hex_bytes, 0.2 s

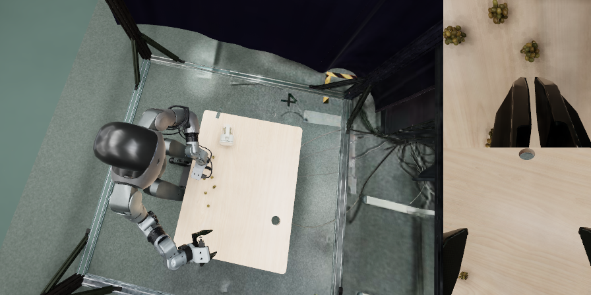R -41 822 -233, 78 60 18, 18 7 -98, 82. L -108 998 93, -9 97 -21, -94 -1 33, 6. Camera 1043, 0 98 20, 100 0 0

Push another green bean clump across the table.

8008008008008008000007D88018A67E77C286FF01
